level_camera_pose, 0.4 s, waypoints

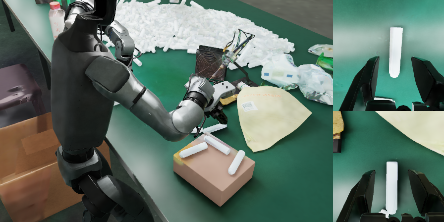R 170 650 799, 51 82 25, 44 0 -90, 43. L -164 647 940, -19 98 -12, -54 0 84, 41. Camera 693, 0 61 79, 100 0 0
R543663450551582525544500410043 L459662485481598488446500584041

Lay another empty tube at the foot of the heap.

R543663450551583525544500410042 L458669485481597488446500584042
